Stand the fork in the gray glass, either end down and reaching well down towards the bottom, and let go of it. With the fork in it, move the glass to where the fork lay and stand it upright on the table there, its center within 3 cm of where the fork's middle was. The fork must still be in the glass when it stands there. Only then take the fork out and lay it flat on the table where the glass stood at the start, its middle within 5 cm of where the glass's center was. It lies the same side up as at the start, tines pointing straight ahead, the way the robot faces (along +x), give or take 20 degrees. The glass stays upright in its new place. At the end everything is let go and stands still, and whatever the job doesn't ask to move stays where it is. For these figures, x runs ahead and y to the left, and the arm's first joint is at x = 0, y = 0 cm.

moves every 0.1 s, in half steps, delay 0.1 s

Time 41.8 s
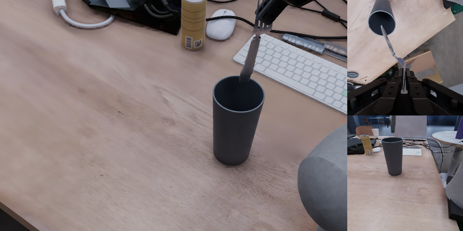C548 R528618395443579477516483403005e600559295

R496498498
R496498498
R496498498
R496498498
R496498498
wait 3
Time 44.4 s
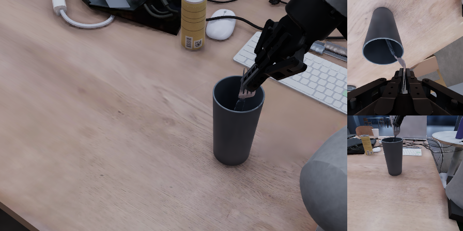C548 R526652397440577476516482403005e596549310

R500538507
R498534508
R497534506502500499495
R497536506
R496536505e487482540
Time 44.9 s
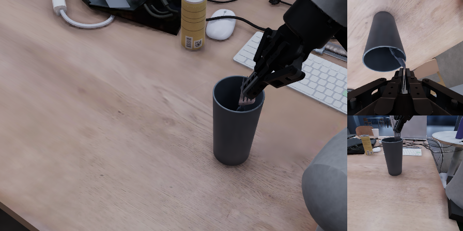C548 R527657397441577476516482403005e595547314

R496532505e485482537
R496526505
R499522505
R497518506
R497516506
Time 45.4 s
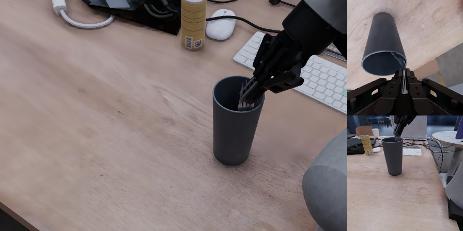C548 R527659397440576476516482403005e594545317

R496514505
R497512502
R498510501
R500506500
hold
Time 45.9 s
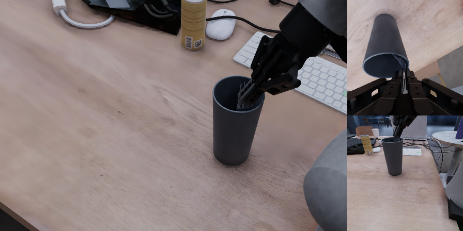C548 R526661398442578476516482403005e593545319

hold
hold
hold
hold
R498496501501500502539
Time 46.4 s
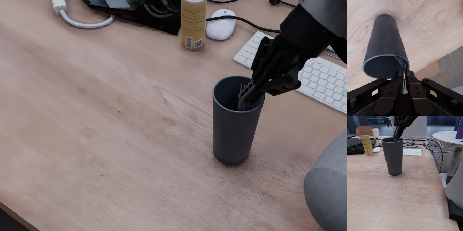C548 R527661398442578476516482403005e593544319

R498496501501500502539
R498496501501500502536
R498496501500500500528
R500484500503492501520
R500474500504486500511
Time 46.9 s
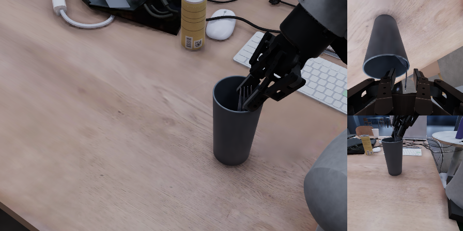C548 R526661398441577476516483403036e593545319

R499452498508472498500
R503434498509460495500
R504434500511452491500
R504442502513450490500
R502464503513448487500
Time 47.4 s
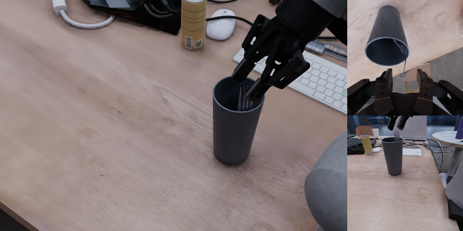C548 R525654398445578471533489406043e595546318

R501482502513446487500
R501494502512444486500
R502502503512442486500
R506506506513442483500
R506508510513444483500
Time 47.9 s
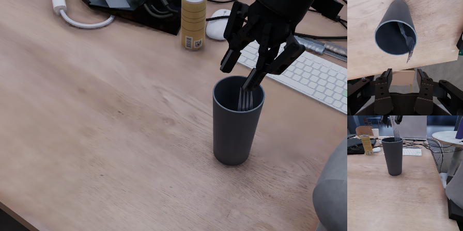C548 R521650398456582465561499421043e596545323

R506506510512444481500
R507506512514444480500
R507504512515444482500
R507504512515444482500
R507504512513444483500e452476533
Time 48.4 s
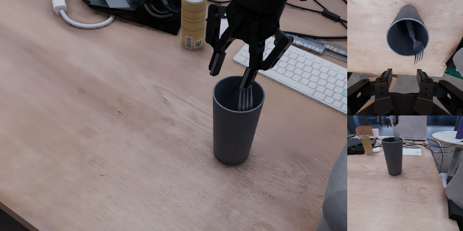C548 R518651399471588462583503444043e593543330

R506502515515444482500e451478531
R507502517514444480500
R507502517514444480500
R505502516514444480500
R505502516515444482500
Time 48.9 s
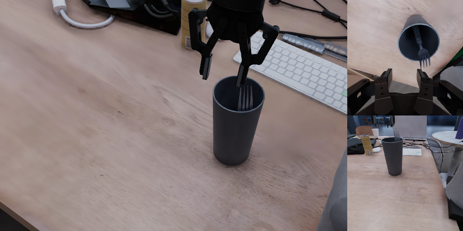C548 R516652400486593465597505475043e589541334

R505504516515446482500
R506504518515448482500
R507516519514456485500
R507528519512462486500
R509548520511474487500
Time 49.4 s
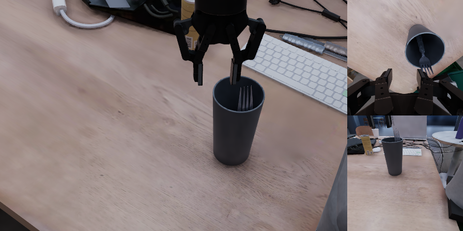C548 R514653400500596471600502505043e585539337

R510562517507482489500
R513558513505490488500
R515558510503494489500
R515552510504496491500
R512546509502496492500
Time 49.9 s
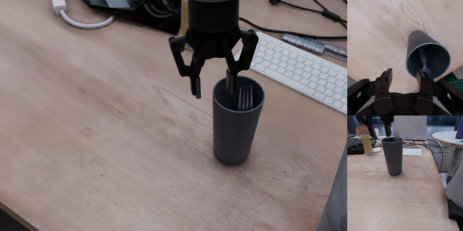C548 R513662401504597474599499514043e578537341

R511542507503496494500
R511536507501498495500
R510526506
R509524504
R508524505
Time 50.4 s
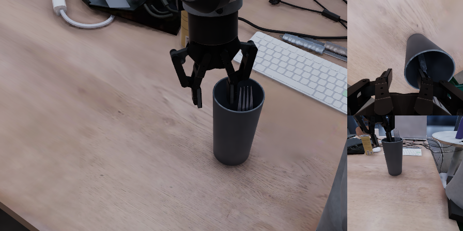C548 R514667402506597475599498514043e574536344

R506526503
R505528501
R505524501
R505518501
R505512501
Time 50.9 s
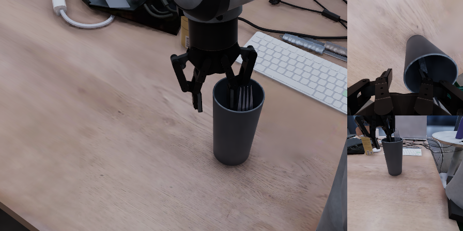C548 R514670402506597476599498515043e572536345

R505510501
R505508501
R504506502
R503504501
hold
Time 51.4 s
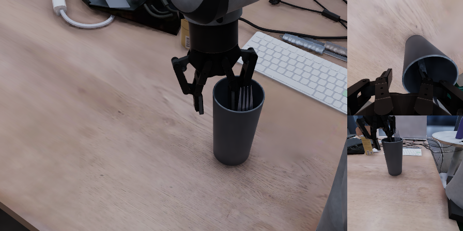C548 R515671402507597475599497515043e570536346

hold
hold
hold
hold
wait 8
R500500500499500498460
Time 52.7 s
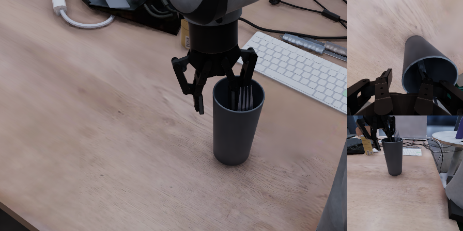C548 R515671402507597475599496515043e570536346

R500500500499500498460
R500500500499500498460
R502500499499500498469
R502500499499500498478
R502500499499500498487
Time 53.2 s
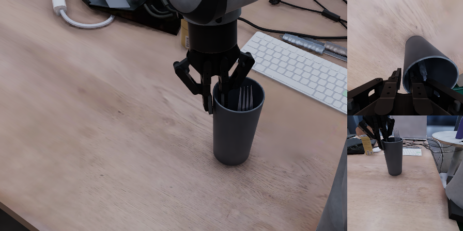C548 R515671402507597476599496515010e570536346

R502502499499500498493
R502502499499500498493
R502500499499500498493
hold
hold
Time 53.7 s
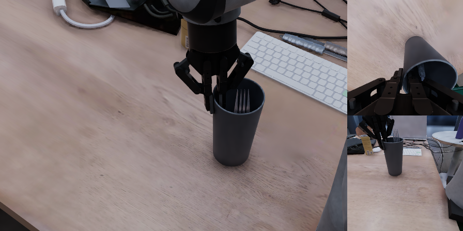C548 R515671402508597475599496515007e569536346

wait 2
R502490499
R502480499
R491464493501504502493
R484450489504510502493
R463452468504524502493
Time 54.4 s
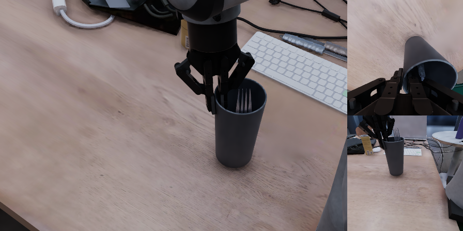C548 R515670401509596474599494515007e569536346

R447460450505536504493
R454472453505534504493
R451484441503538505493
R447490434503544505493
R451494441503538505493
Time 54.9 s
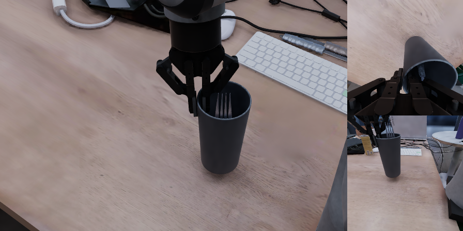C548 R507666394506596473600493498007e573536343

R445494437506540506493
R438494434506546506493
R449494444507540508493
R446494439507542508493
R444494436507546508493
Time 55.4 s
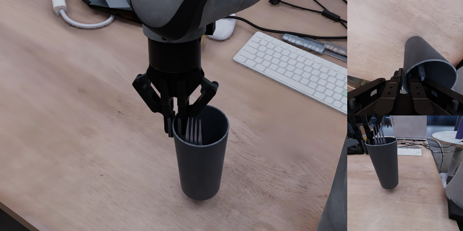C548 R497666384501596472597492476007e573536341

R451494445507540508493
R454494446507538508493
R457496451505536509493
R462496455505534509493
R470496464504528507493
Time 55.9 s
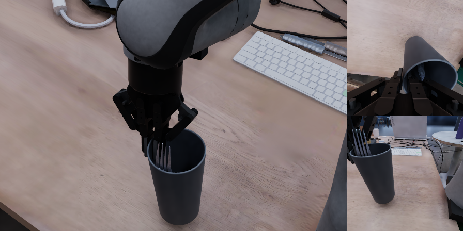C548 R489666374495596473589492456007e574536340

R478502474504522507493
R483506482504518507493
R486512488504516507493
R488514488506514506493
R490512492506512506493
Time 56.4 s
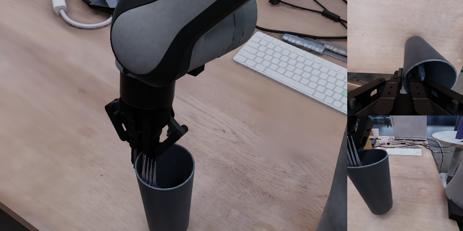C548 R486668370492596474585493448007e573536340

R492514495506510506493
R493516500505508504493
R494518501505508504493
R494514501505506504493
R495508503505506504493
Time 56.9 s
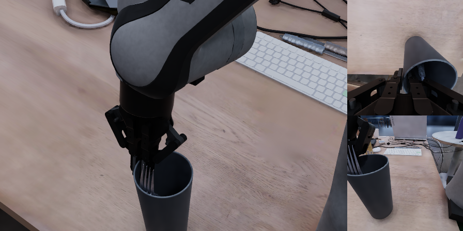C548 R485670369492596474584493446007e571536340

R495504503505506504493
R493500504506506506493
R493498504506506506493
R493498504504506507493
R496500500503504505493
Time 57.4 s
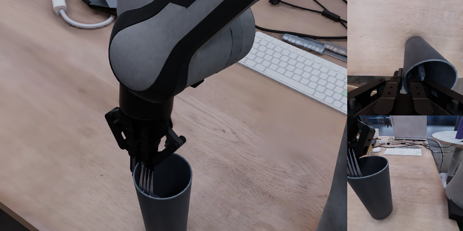C548 R485671369491596475583493445007e570536341

hold
hold
hold
hold
hold
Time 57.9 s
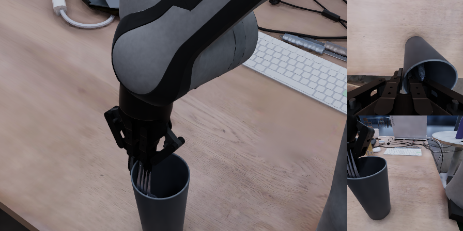C548 R484671369489597477583496444007e571536341

hold
hold
hold
hold
R502500499499500498540
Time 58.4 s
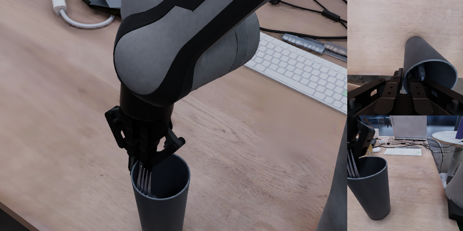C548 R484671369488597477583496444007e571536341

R502500499499500498540
R502500499499500498540
R499496503500500500536
R499486505500500500527
R499474505500500500519
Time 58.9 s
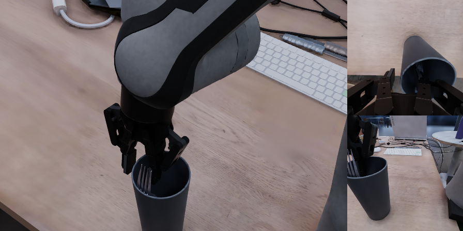C548 R485672368489597476583496444039e572536341

R499452505500500500511
R500434504
R510428501497502502500
R519430496492504507500
R534446487485508514500
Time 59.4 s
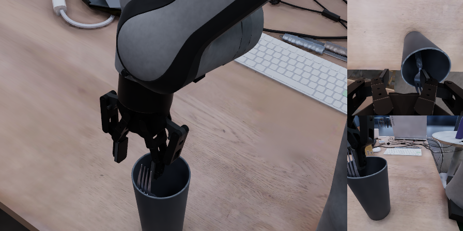C548 R484665367487596474582496443054e578537339

R545462478480510517500
R542476477481510516500
R532486472483506515500
R521490469486504515500
R515492475490500511500
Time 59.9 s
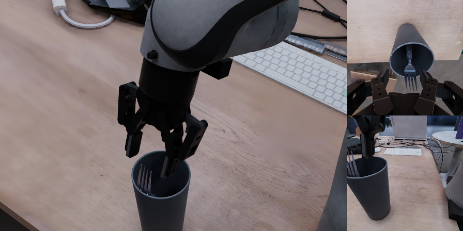C548 R489660364478592466578496437054e591542336

R507496480493498509500e518510480
R501498486497496506500
R497500488499496505500
R494502490
R494502494
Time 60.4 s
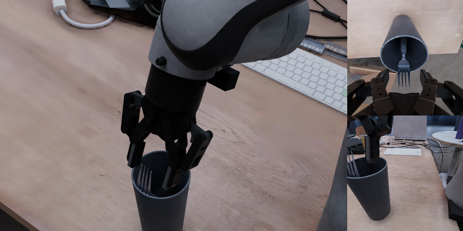C548 R489660360475589462577495436054e594543335

R491502493504496502500
R489504493504496502500
R490504494504496502500
R492504498
R497504502
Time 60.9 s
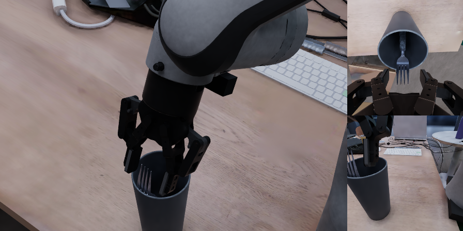C548 R488661358474589462577495437054e594543335

R496502505
R496502505
R496502505
R499502505
R500504504
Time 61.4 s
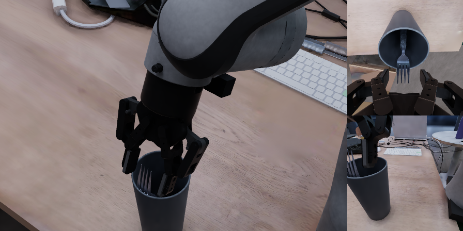C548 R487661357474589462577496437054e594543335

R501502506
R501502506
R501500506
R501498506
R500498504
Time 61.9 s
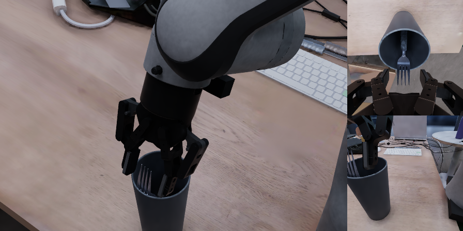C548 R488661358474589463578497438054e593542335

hold
hold
hold
hold
R500498500500500500460
R500498500500500500460
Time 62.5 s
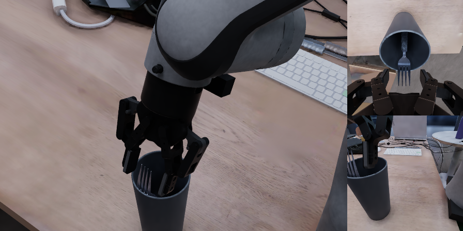C548 R488661358474589463578497438052e593542335

R499498498500500500460
R499498498500500500460
R500498500500500500467
R502498499499500498476
R502500499499500498478
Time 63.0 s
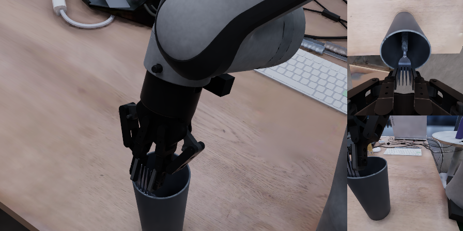C548 R487661358474589463578497438022e593542335

R502500499499500498478
R502500499499500498478
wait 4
R498478501500508500490
R494456501500516500490
R489412502503532501490
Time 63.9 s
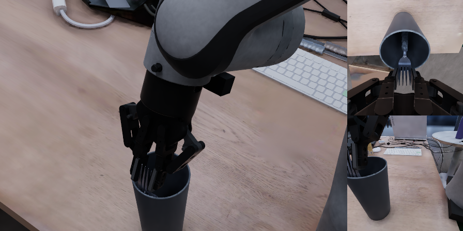C548 R488661358474589463577496437022e594543333

R484374500505542504490
R484348500507550508490
R488338500508554509490
R493338500506556510490
R496342500505558509490e564590392
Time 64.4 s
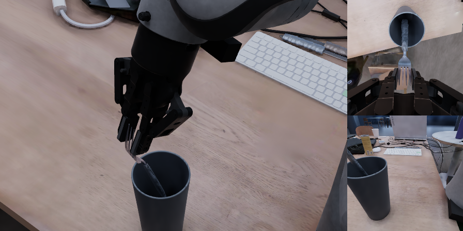C548 R484639360467590472559497419022e604551320

R505366509505558504490e540578398
R515388517505558501490
R536436534504556495490
R554474549504554491490
R562508561502552483490
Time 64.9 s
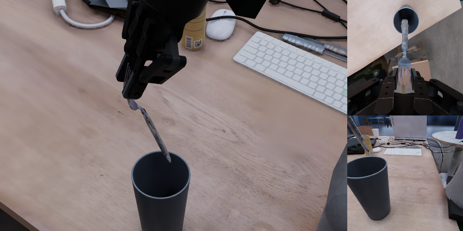C548 R485617363460591488528500404022e609562303

R564526569503550477490
R549542571500546472490
R533554571497542467490
R514566571492538463490
R500574574487534459490e371388557
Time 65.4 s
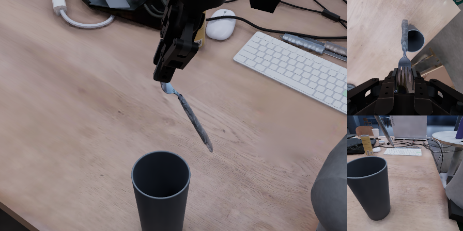C548 R495622373472596496500496400022e601560295

R492554561491524468490e394406556
R486556566491524468490
R486558571491524468490
R488548563494520474490
R490556566493522472490
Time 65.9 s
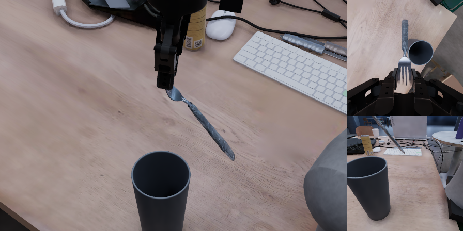C548 R495634382491599490483488402022e583546304

R492564570493524469490
R494556564495520473490
R497564567494520471490
R499570570493522469490
R499562566495520473490
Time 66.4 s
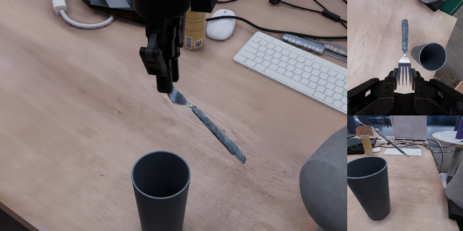C548 R496644390507598482469485406022e566537319

R502568566493520472490
R505572567492522470490
R507568563493520472490
R511572563492520470490
R516574563492522467490
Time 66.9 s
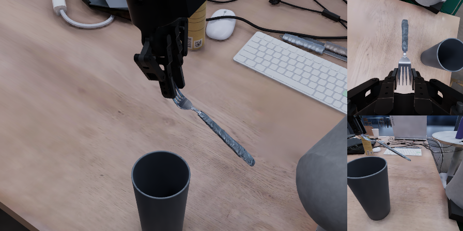C548 R498657399520594473454485412022e552535338

R516568558493520469490
R519572561491520468490
R524574560491520468490
R526570559491520468490
R531574561491520468490
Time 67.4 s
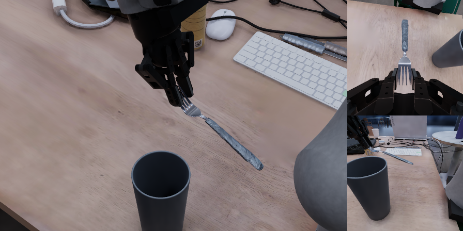C548 R501670406532587463442488420022e542539357

R535576563492520467490
R536574560492520467490
R536578558493518469490
R537578555493518469490
R534572550495514473490
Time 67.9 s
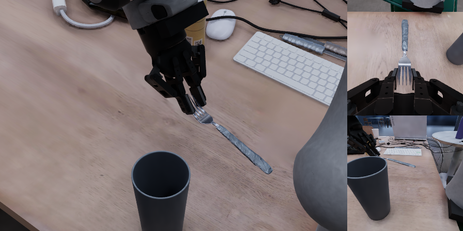C548 R507683413541577451430492429022e533549375

R526568540497510479490
R518560534500506484490
R512548528502502487490
R511538526506500490490
R510530524507500491490
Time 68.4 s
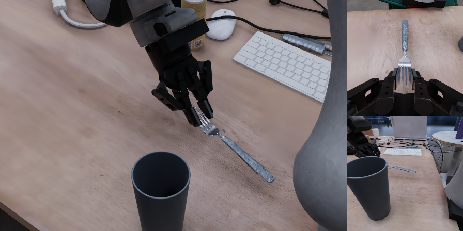C548 R511695416544571445425495434022e529559386

R510520524507500491490
R509518523508498493490
R509518523508498493490
R509520520509498495490
R509524520509498495490
